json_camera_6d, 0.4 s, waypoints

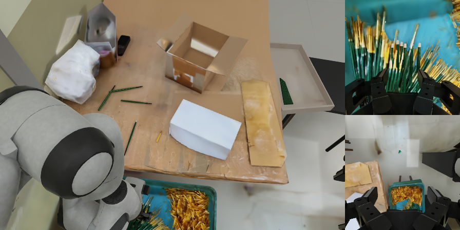R 318 163 479, 1 51 86, -21 84 -50, 85. L -129 367 931, 6 53 85, 96 19 -19, 51. Camera 816, 0 -51 -86
{"right": {"position": [0.318, 0.163, 0.479], "rotation": [0.977, 0.177, -0.119, -0.213, 0.841, -0.498], "gripper": 0.085}, "left": {"position": [-0.129, 0.367, 0.931], "rotation": [0.264, -0.828, 0.495, 0.962, 0.192, -0.192], "gripper": 0.051}}

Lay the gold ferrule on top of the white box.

{"right": {"position": [0.318, 0.163, 0.479], "rotation": [0.977, 0.177, -0.119, -0.213, 0.841, -0.498], "gripper": 0.085}, "left": {"position": [-0.120, 0.301, 0.823], "rotation": [0.287, -0.833, 0.472, 0.956, 0.217, -0.197], "gripper": 0.020}}
